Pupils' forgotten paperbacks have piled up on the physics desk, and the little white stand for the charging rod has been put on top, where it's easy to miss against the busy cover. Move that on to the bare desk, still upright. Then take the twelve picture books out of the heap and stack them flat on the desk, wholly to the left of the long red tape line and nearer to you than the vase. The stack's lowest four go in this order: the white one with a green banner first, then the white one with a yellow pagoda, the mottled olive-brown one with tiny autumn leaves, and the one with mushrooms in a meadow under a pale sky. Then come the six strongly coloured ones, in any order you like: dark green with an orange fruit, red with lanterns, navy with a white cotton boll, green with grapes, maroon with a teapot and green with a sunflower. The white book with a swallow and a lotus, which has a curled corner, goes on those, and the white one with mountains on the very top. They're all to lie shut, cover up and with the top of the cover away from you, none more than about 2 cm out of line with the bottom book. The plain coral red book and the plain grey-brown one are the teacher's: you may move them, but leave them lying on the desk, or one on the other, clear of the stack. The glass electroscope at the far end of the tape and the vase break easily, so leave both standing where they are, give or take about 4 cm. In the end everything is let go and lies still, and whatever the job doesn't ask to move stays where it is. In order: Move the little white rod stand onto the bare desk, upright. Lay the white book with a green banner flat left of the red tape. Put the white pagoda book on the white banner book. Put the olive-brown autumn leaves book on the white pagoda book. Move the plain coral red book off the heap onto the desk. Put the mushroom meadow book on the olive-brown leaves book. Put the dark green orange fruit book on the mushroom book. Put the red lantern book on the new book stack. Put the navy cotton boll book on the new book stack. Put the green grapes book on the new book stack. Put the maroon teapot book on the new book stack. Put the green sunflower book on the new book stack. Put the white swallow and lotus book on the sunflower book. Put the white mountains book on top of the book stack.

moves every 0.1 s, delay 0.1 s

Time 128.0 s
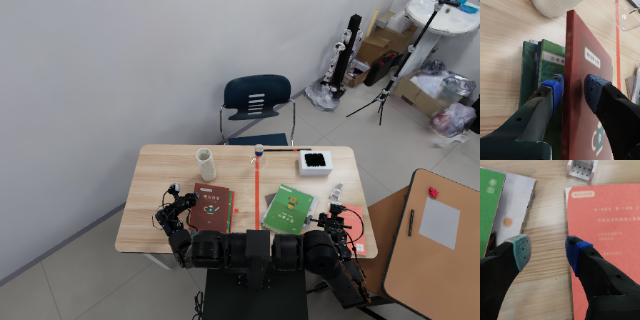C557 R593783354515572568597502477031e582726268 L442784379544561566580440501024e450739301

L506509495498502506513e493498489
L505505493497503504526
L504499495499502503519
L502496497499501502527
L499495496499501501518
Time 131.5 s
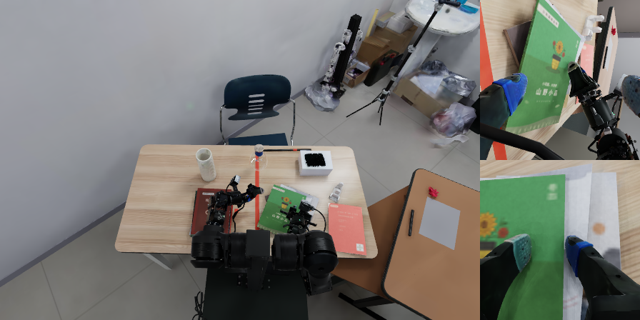C557 R565794367525560576592511461031e559741278 L517773376584544530547412496087e468744305

R486504499 L509523499
R490503499 L506519499
R494502499 L504517499e497498506
R495502499 L502515499e495498506
R495501499 L499514497
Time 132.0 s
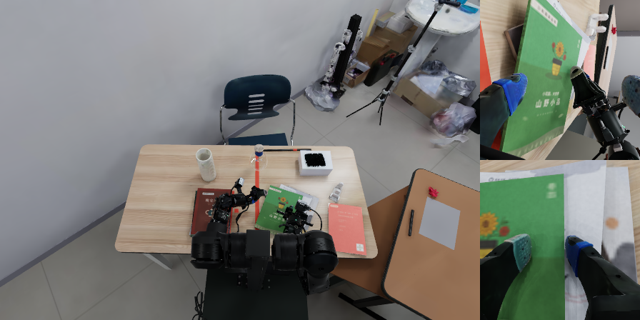C557 R562795367525560576592511462031e558741279 L521781376585543529546411497087e470743308

R495502499 L497513498
R495501499 L498512498
R496501500 L499509498
R497499499 L500508498
R498497499 L500509498
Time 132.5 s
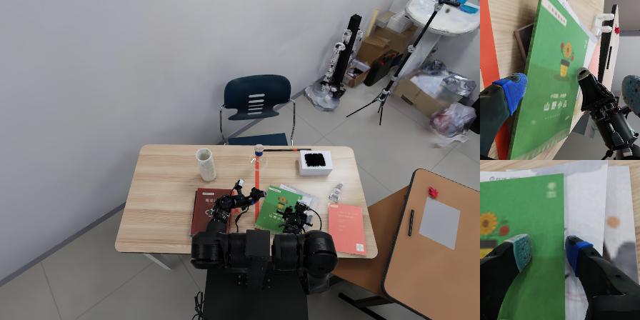C557 R561795367525560576592511462031e558741279 L520784377585543530546411497087e469743309

R498498498 L500508497
R499499499 L501505497
R499501498 L501503497
R499501498 L501503497
R499501498 L501503496
R499501498 L501503497
R499501498 L501504496
R499501498 L501504496
L501503496
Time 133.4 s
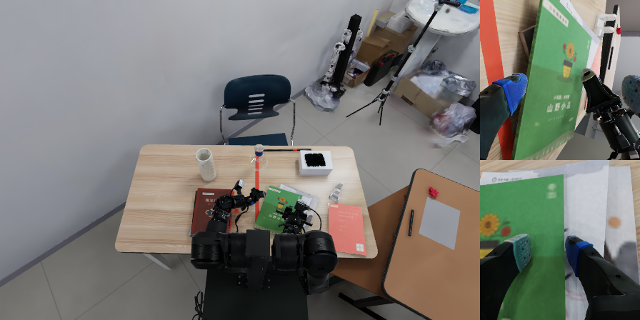C557 R561794367524561576592511462031e558741279 L519786377585544530546411497087e469743310

L501504496
L501504496
L501504496
L501504496
L501508494499500501500
L501512492499499501500
L502519488499497501500
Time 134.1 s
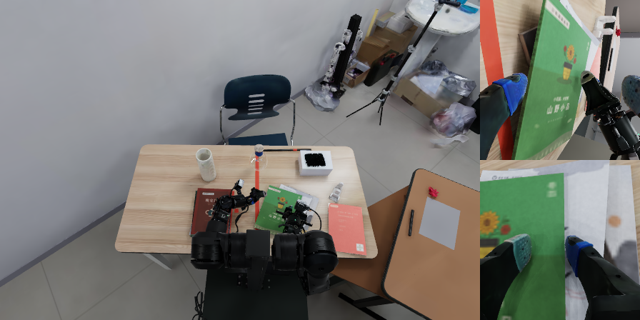C557 R561794367524561576592511462031e558741279 L519786377585543531546411497087e470743310

L503525483498495502500
R500501500 L510522484498497502500
R500502500 L516516487
R500503500 L521508491
R500503500 L522505494e503500502
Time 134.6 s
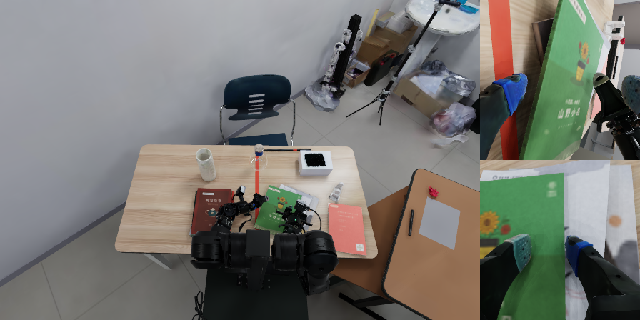C557 R561794367523561576592512462031e558741279 L524793374582544537547412500087e472744307

L519503495499501500500e500499503
L514504495
R505495501 L505502497500502501492
R508489501 L502500497500502500491
R520483500 L501499497500502499477
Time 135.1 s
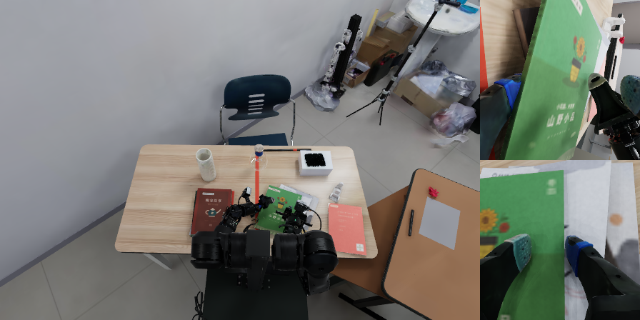C557 R561794367522561576592512463031e560741278 L529793373582544537546411502080e473744307

R529478500 L500499497500502498482
R531478500 L500499496500502498489
R530483496499499498500 L498500497500501498481
R534489491497499498500e515491490 L498499497500501498482
R537492489496499498500e514491490 L499500496500502499489
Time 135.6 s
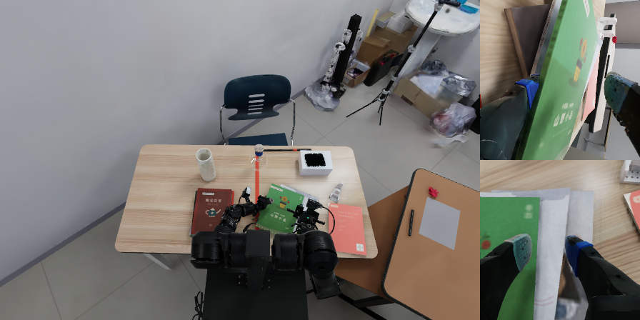C557 R575786365523563574593510464031e568737274 L529791373584539537541409502046e473744307

R535495486495499498500 L498501496500502499481
R535497483493498497500 L498500496500502499482
R535499481492498497500 L497500497500501499490
R523498489495499497500 L498501497
R518498491496499498500 L498500497500501499482
